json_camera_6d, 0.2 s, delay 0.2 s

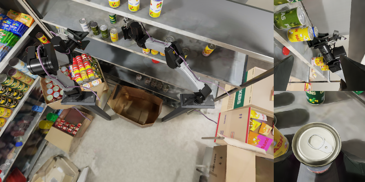R -86 -468 1043, -55 -67 50, 82 -54 18, 57. L -332 -358 887, 49 -80 35, 27 -25 -93, 86. Camera 881, 2 -33 -95
{"right": {"position": [-0.086, -0.468, 1.043], "rotation": [-0.153, -0.512, -0.845, 0.820, -0.543, 0.180], "gripper": 0.057}, "left": {"position": [-0.332, -0.358, 0.887], "rotation": [-0.832, -0.548, -0.090, 0.265, -0.249, -0.931], "gripper": 0.086}}

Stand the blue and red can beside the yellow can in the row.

{"right": {"position": [-0.090, -0.433, 1.017], "rotation": [-0.092, -0.520, -0.849, 0.914, -0.383, 0.136], "gripper": 0.017}, "left": {"position": [-0.332, -0.358, 0.887], "rotation": [-0.832, -0.548, -0.090, 0.266, -0.250, -0.931], "gripper": 0.087}}
